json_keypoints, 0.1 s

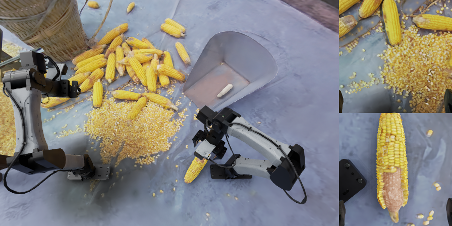R 67 -206 154, -28 20 -94, 60 80 -1, 97. L 278 390 321, 46 -1 -89, 0 -100 1, 97. Camera -166 -32 972, 46 -1 -89, 0 -100 1
{"right": {"points": [100.8, -229.5, 266.5, 32.0, -252.5, 154.5, 102.2, -159.0, 153.2]}, "left": {"points": [223.0, 391.4, 427.8, 277.5, 331.8, 321.5, 278.0, 448.8, 320.6]}}

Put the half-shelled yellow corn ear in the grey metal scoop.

{"right": {"points": [94.7, -226.5, 246.0, 24.6, -250.6, 134.8, 95.5, -156.9, 132.0]}, "left": {"points": [223.1, 391.3, 428.0, 277.6, 331.5, 321.7, 278.2, 449.0, 320.8]}}
